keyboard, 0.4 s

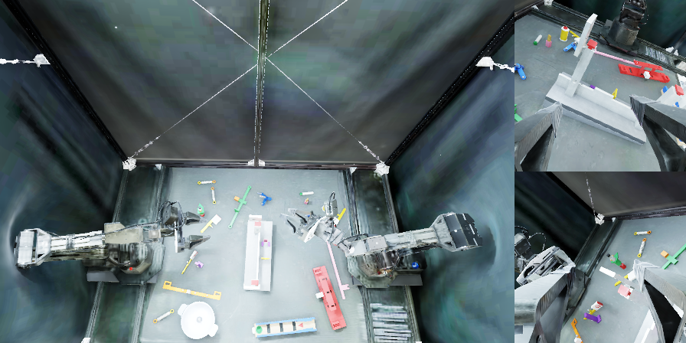R 121 926 311, -79 18 59, 53 68 51, 53. L -153 1017 284, 96 23 17, 24 -33 -91, 63. Camera 1244, 2 89 45, 100 -2 0

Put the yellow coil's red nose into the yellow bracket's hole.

R> d37 f22 w26 i1 e8 l7 x1
